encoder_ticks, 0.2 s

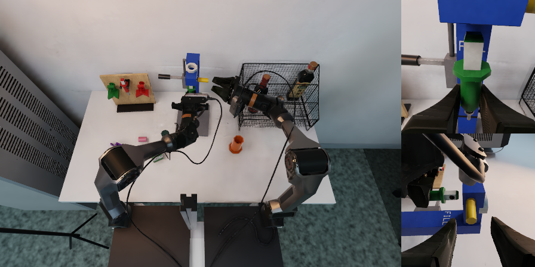R joints 4 99 -67 -73 -66 -34, 408 -67 346, 42 91 4, -3 -3 100, 43. L joints -49 107 -68 -69 -47 47, 439 23 254, 98 -5 -18, -5 -100 1, 20. Camera -110 0 965, 46 -2 -89, 0 -100 2
2089,3176,1287,1213,1298,1659,43,1491,3267,1270,1262,1509,2587,20

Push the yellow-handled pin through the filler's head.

2100,3185,1278,1221,1309,1656,43,1491,3267,1270,1262,1509,2588,7
